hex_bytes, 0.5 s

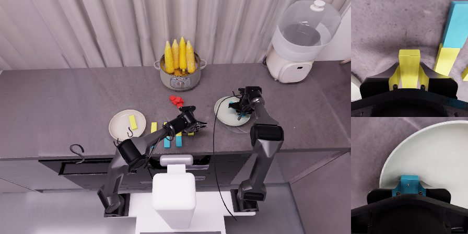R 340 892 614, 7 98 17, -98 3 19, 28. L 52 865 504, 10 93 36, -99 10 0, 28. Camera 913, -2 83 56, 100 3 0

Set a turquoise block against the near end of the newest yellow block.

7F29745337A96F07E0FFF87281F9207D980B81C819
